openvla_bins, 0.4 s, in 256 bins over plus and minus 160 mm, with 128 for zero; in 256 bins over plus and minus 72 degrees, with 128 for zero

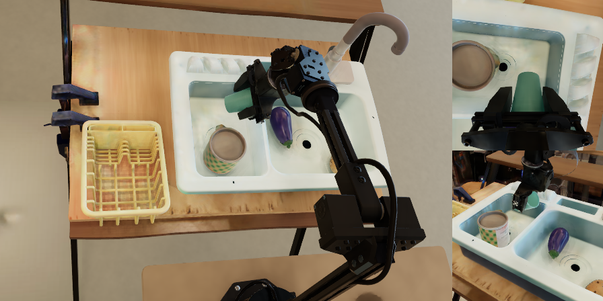R 32 -86 771, -48 26 84, -15 -96 21, 40. Camera 757, 25 -38 -89

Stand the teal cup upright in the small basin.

121 124 126 170 138 86 0
